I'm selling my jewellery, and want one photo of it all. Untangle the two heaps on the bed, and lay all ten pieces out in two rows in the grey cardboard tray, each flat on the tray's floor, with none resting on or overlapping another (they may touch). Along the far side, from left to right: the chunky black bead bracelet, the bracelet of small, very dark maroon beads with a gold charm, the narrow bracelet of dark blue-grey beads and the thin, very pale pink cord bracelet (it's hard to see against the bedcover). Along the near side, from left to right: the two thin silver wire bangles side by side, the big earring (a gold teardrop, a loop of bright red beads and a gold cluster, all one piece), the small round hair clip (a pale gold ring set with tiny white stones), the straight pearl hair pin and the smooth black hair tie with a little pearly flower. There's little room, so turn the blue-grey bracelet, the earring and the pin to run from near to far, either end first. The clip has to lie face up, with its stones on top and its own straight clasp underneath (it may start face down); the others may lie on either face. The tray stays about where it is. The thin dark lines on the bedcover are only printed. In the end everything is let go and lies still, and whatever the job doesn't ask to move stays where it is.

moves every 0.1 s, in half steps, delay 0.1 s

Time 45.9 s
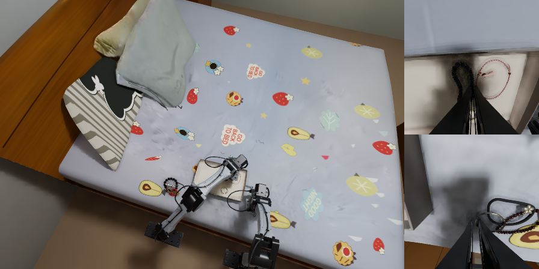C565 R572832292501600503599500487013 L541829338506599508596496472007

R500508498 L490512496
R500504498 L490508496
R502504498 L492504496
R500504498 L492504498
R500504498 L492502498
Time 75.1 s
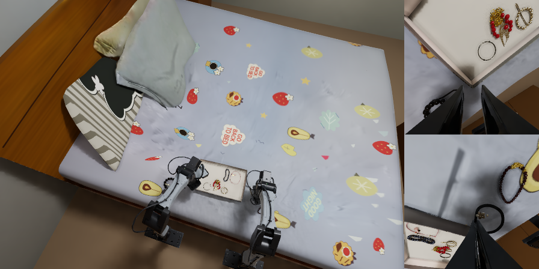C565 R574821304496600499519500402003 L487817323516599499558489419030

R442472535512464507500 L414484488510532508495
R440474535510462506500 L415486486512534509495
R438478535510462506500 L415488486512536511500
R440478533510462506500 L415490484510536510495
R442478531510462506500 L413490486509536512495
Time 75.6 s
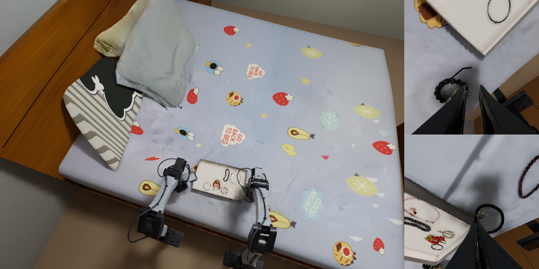C565 R565821308495600499540501408003 L468817320510599497546493412024

R442478531510462508500 L413492484507536512500
R447478530510464508500 L417490484507536512495
R451476528510466508500 L427490487508534510495
R457476526510470506500 L438490489508532508500
R461476524510474506500 L448492490508528508500
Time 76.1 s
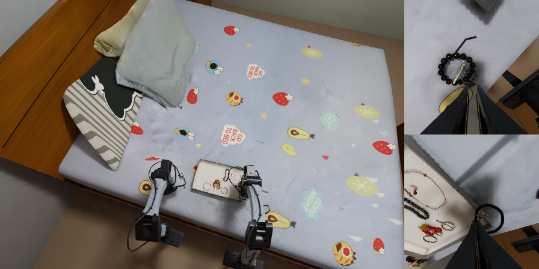C565 R557821311493600497557502418003 L451817317503600497532496405016

R465476522510478506500 L458492490506524508500
R471476521508484506500 L472492493506518506500
R471474521508482506500 L484490497506512504500
R467476523510480506500 L494490498506508502500
R465476522510478506500 L496490498506504502500
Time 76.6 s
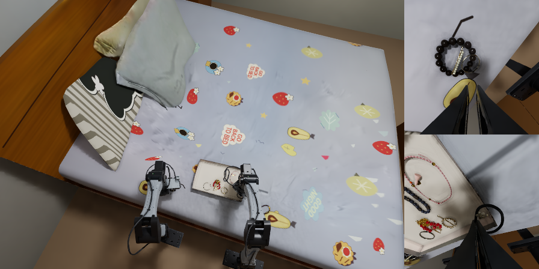C565 R554821312493600496565501424003 L445817316500600497522497402016

R465476522510478506500 L498490498506502502500
R465476522510480508500 L498490498
R465476520508480508500 L498492500
R469476519508482508500 L500496500
R473476517510486506500
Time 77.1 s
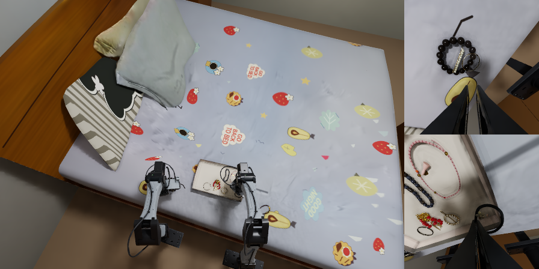C565 R551822314493600495572502431003 L445816316500600499521500402016

R479474515510490506500
R481474515510494506500
R481474515510494506500
R481474515510494506500
R483476513508496506500
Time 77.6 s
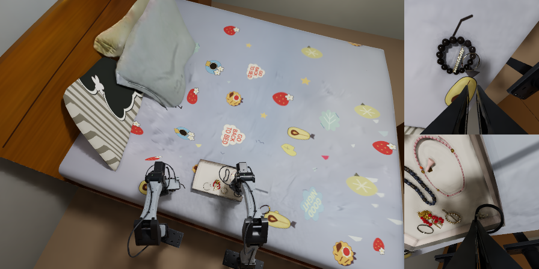C565 R549821314492600496575503434003 L445816316499600499521500402016

R490482508506498504500
R494486504
R498490502
R500490502
R500492502
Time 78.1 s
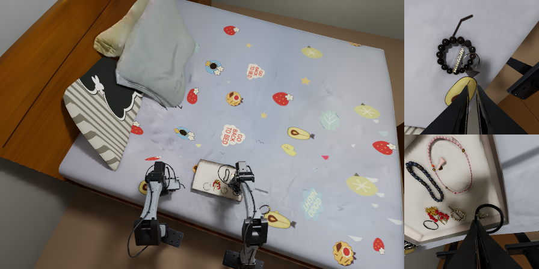C565 R548820316489599497575506435003 L445816316499600499521500402016

R502492500
R502492500
R500494500
R500494500
R500494500
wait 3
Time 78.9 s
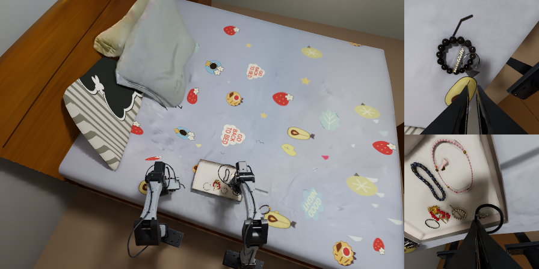C565 R547819316489599498575507435003 L445816316499600499521500402016

hold
R500512498498492496500 L504510496506514502500
R500522498496484494500 L510520492514526505500
R500532496494476492500 L513526489518536507500
R502542494493474488500 L515526487518542507500
R506540492490480490500 L515528487518544509500
R508540492490488492500 L515530489518544509500
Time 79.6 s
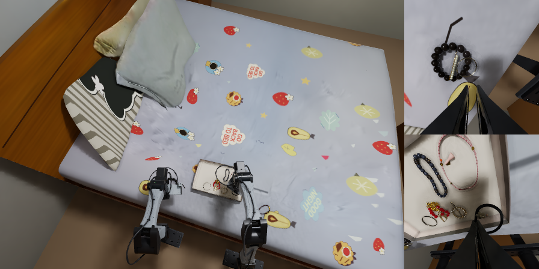C565 R546819316491600498582506443003 L447820313498599510505510401016

R510540492490494494500 L517530487518544509500
R510540492490496494500 L515530487518544511500
R510540490488496493500 L510518490510532508500
R510540490488498493500 L504508496504520506500
R508536490490498496500 L502504504502510504500
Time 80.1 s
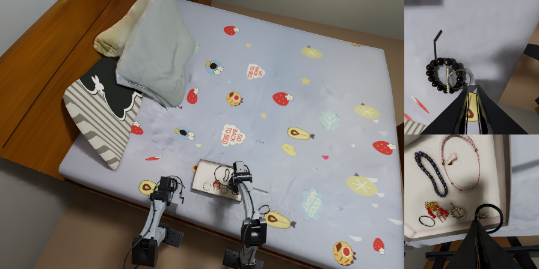C565 R546820316493600498584505446003 L449825311498597523481522404016

R506526490492498498500 L502502504500508502500
R502512494 L502502502
R502504498 L502502502
R502512498 L502510504
R500522498 L502520506
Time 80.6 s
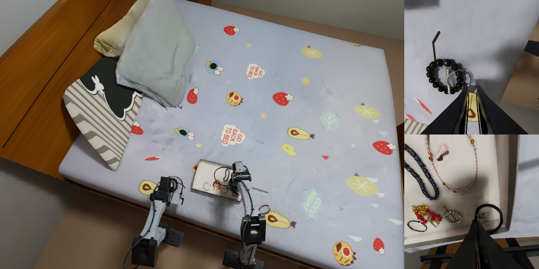C565 R547824315495600494585501447003 L449826311497597524478522405016

R500526498 L502528504
R500524498 L500528500
R500520498 L500524498
R500518500 L500522500
R500518500 L500522500
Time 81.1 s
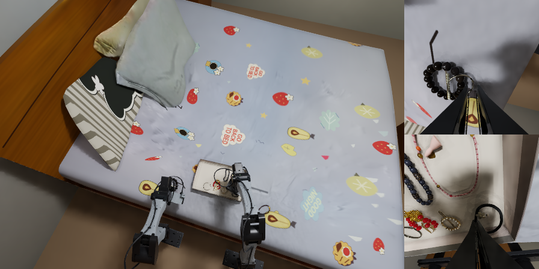C565 R547828315495600494585501447003 L450829313497597524477523406016

R500518500 L500522500
R500516498 L498518498
R500508498 L498514496
L498508496
L498508496
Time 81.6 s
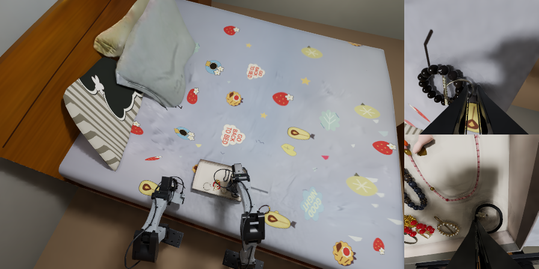C565 R547831315495600494585501447003 L450832313497597524476523406016

L498506498
L498506498
L498504498
L500504498
L500504498
R500502500500502500514 L498504498498498500495
R500502500500502500510 L498504498498498500495
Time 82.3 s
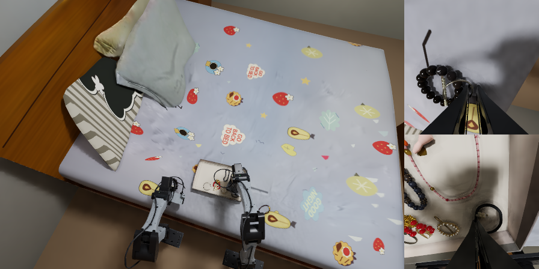C565 R547831315495600494585501447005 L450832313497597524476522405015

L500504498500498500494
L500504500500500500495
L500502500500498500495
L500502500500498500495
hold
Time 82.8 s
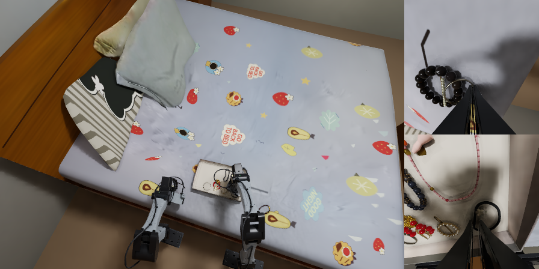C565 R547831315495600494585501447013 L450832313497597523476522405004

hold
hold
hold
L500502500500498500506
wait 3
R500492508504500500500 L502494510502498498500
R499484518508500500500 L503484518506498498500
R499470516506500500500 L501460518504498498500
R499456514 L501438516
R507418514508512498500 L511404523496500498500
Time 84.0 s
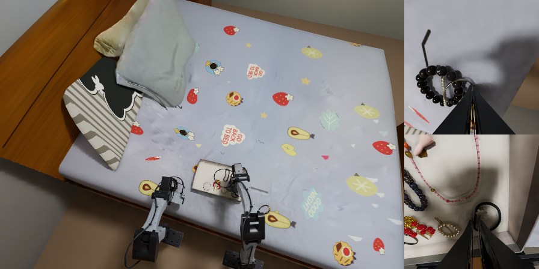C565 R547831315495600494584501446013 L450831312497597522476521405003

R514388509510524498500 L521382527492500498500
R536402496514528497500 L548406538492500496500
R557422487518528497500 L574446539492500494500
R573442471516526495500 L585476530488496493500
R578464454510524494500 L587484526486494495500
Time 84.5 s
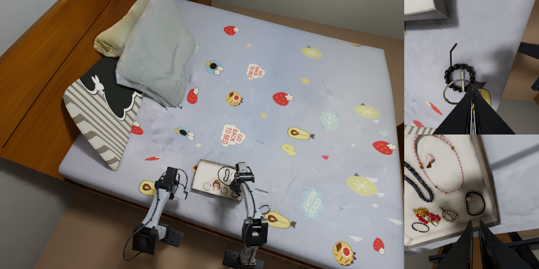C565 R552820312495600494577500436013 L457818316497599511473510404003

R576478449506522494500 L589484528486492493500
R574480451508520494500 L591486526488492491500
R574478453508520494500 L593488524486490491500
R574478453508518494500 L595486522486492491500
R570478457510516494500 L591488524488492491500
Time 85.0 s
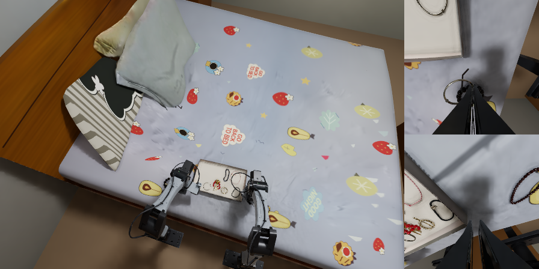C565 R567820301496600493564497423013 L473819320496600498472497404003

R551478470510508494500 L569486517492492492500
R541476474508506494500 L559484513492492492500
R537478478508504496500 L553482512492494492500
R537478478508504496500 L555484515492496492500
R535478482510502494500 L550484510492496492500
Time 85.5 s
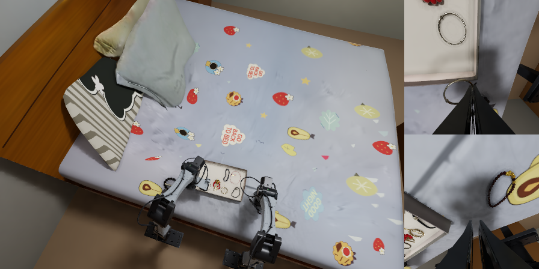C565 R576821294496600494556497417013 L484820323496600491474490404003

R529478487510500494500 L544484508494496492500
R525478487508500494500 L540482506496496492500
R523478489508500494500 L536482506496498492500
R521478489508500494500 L536484506496498492500
R522476491508500494500 L536484506494498492500
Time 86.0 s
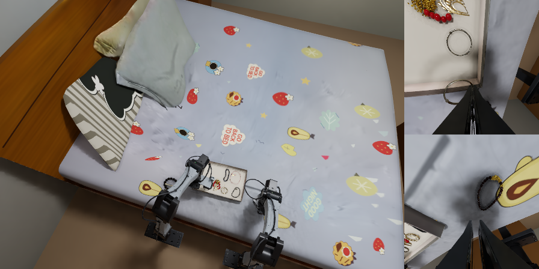C565 R580822291496600494553497415013 L490820324497599487475487404003

R520476491508500494500 L534484506494498494500
R516476495508498494500 L528484503496498494500
R512476497508498494500 L522484503500498494500
R510476500508498496500 L518482503500498492500
R510476500508498496500 L518482503500498492500
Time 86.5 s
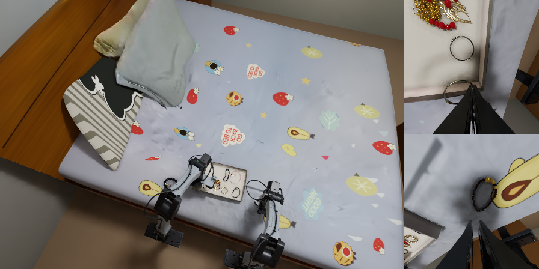C565 R582822290497600494552497414013 L492821324497599485475484404003

R508476500508496496500 L516482503500498494500
R508476500508496496500 L516482503500498494500
R506480500508498496500 L514486501
R504486500 L510492498
R502494500 L504496498
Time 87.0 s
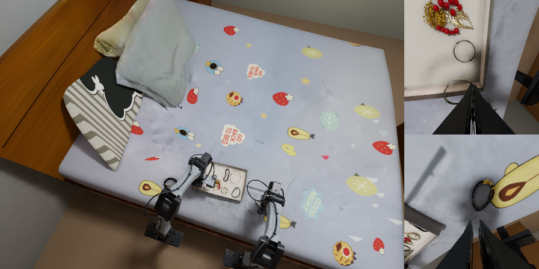C565 R583819290498600498552499415013 L494819325499599485475485404003

hold
hold
hold
R510514506502502498500 L498510500490500502500
R517528513506504496500 L496518500482500501500
R523542515506506496500 L496530500474500501500
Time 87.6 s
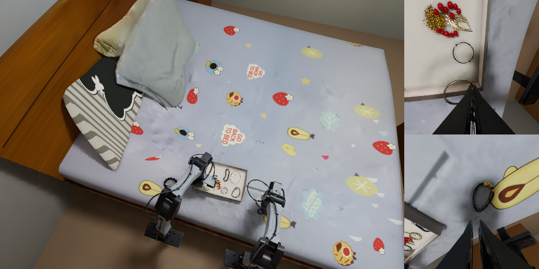C565 R584819291499600501552501415013 L494819324499598482476482405003

R520548509502506500500 L496534498472502501500
R512540503 L494524504482502499500
R502534496494502504500 L496512504492502498500
R496526496494500504500 L496502504
R496524496494500504500 L496500504
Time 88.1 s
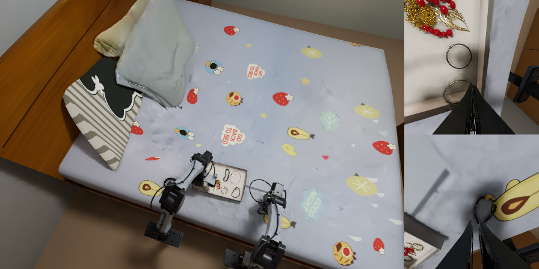C565 R588823293502600506549504413013 L495823323497595469477470408003

R496522496494500504500 L494500504
R496522496494500504500 L494502504
R496518498 L494502504
R498520500 L496512502
R498522502 L498522502
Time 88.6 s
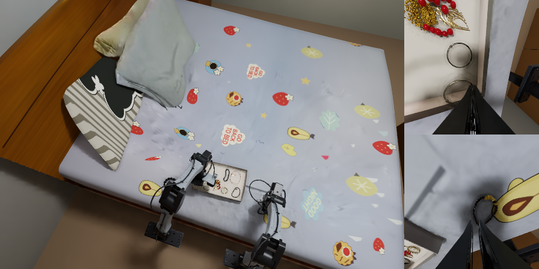C565 R588826293501600504549503413013 L494823324498595469476470408003

R498526500 L500530500
R498524498 L496534496
R498520498 L492534490494500504500
R498516500 L491534486494500504500
R498516500 L493532488
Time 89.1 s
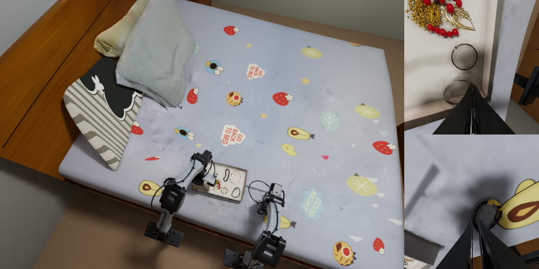C565 R588830293501600504549503413013 L495826325499596471475471408003

R498518500 L493532488
R498514500 L493528488
R498508500 L491524486494500504500
R498504500 L491520486
L493518488
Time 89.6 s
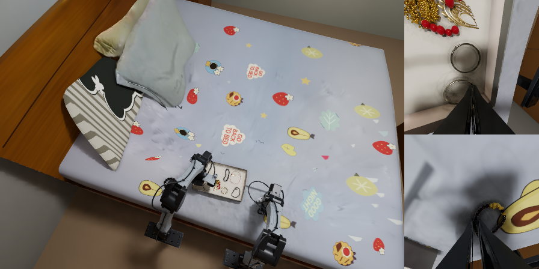C565 R588832293501600503549502413013 L495829325499595470475471408003

L493516488
L493516488
L493516488
L494512492
L496508496
L498504498
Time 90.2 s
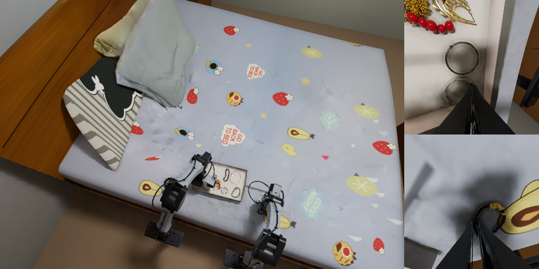C565 R588832293501600503549502413013 L494831324497595468475469408003

hold
hold
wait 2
R498502500500500500495 L500498500502500500514
R498502500500500500495 L500498500502500500511
R496502502500500502495 L500498500500500500505
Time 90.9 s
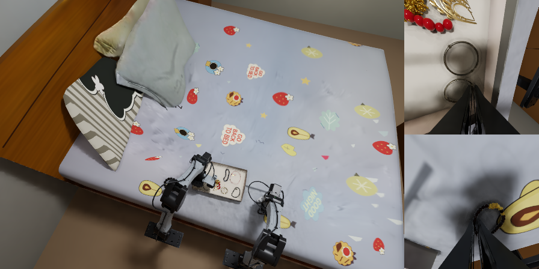C565 R588833293502600503549502413009 L494831324497595468475469408011

R496502504502500502495
R496502504502500502495
R496502502502500502495
R496502502502500502495
R496502502502500502506
R496502502
R496502502
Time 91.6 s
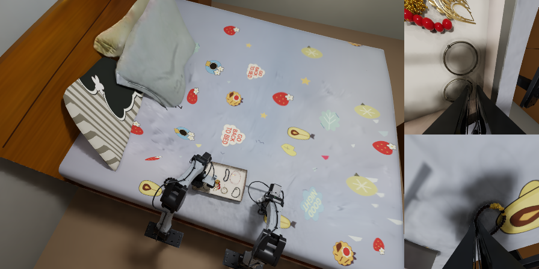C565 R588833293502600503549501413006 L494831324497595468475468408014

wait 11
R502494510504500500500 L506492510504500496500
R505486520506500498500 L509488516506500496500
R505466520508498498500 L507472514506500496500
R505444518508498498500 L504460508
R499410524510488498500 L490426504512498499500
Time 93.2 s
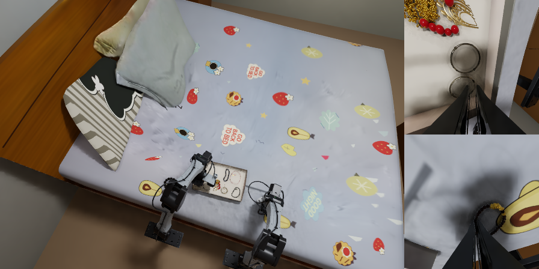C565 R588832293502600503549501413006 L495829325498595469475470408014

R493384532514478497500 L480396505522496497500
R476396551520476497500 L453408510526496497500
R457420564522476495500 L431434517528496497500
R439442565518476497500 L407472510522496503500
R452456546514482499500 L426498499512502507500
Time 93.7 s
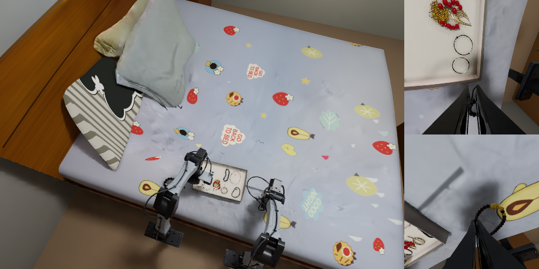C565 R584820298501600505559503419006 L488814327503598480478481404014

R454462546512486501500 L426506495510504506500
R448470550510488500500 L422506494512504507500
R435472561510484500500 L406504494514504507500
R450480548508490500500 L428500495512506507500
R452482546508492500500 L428502493512506507500
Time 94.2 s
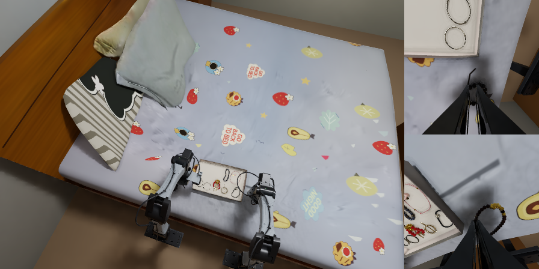C565 R573818305500600508569506428006 L473814327502599485481486403014

R448480552508492500500 L422506494512506505500
R435478561510488500500 L406506492514504507500
R452480548508492500500 L428502493510506506500
R452480548508492502500 L430504491510508506500
R447478554510490502500 L424508491510508504500
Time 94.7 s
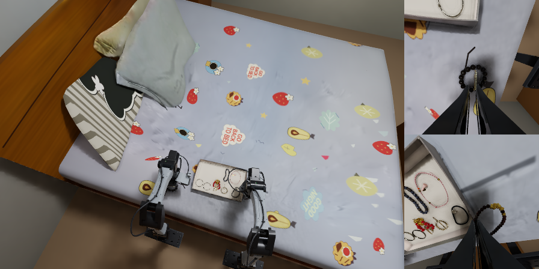C565 R563818313499600509575507434006 L458814327501600493483493402014

R431478561510486502500 L408510488512506505500
R446480544508490502500 L434506489508506506500
R446480546508490502500 L466504488504508506500
R439480553508488502500 L486506489502508506500
R431480559508486500500 L493508488500506504500
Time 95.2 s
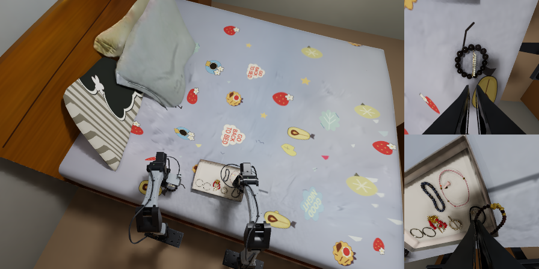C565 R554818321497599512580510441006 L447814327501600498483499401014

R425484557506484500500 L495506488500506504500
R425482557506486502500 L494506490500504504500
R429482557508486502500 L496504492
R427482557508486502500 L496502496
R427482555508484502500
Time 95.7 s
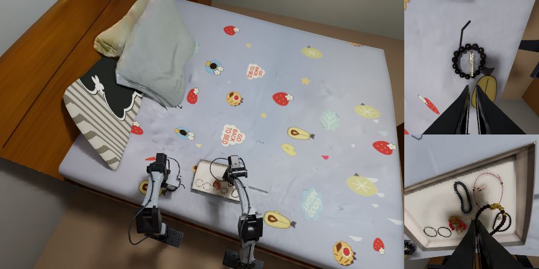C565 R541819332495599513587511451006 L446815326500600498481498402014

R429484553508484502500
R446484536506488502500
R455484530506490502500
R459482528506490502500
R457482530506490502500
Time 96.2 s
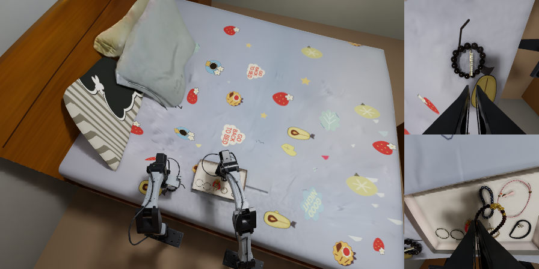C565 R531819340494599515590512458006 L446815326499600498480498402014

R459484524504490502500
R463484522506490500500
R467484519506490502500
R469484517504492502500
R471484515504492502500
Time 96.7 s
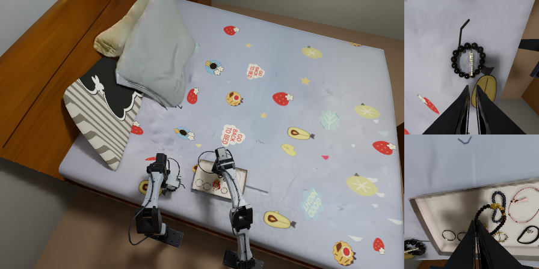C565 R526819344493599516592512462006 L446815326499600498480498402014

R469486517504492502500
R471486513504492500500
R476484509506494502500
R480484505504494502500
R484484503504496502500
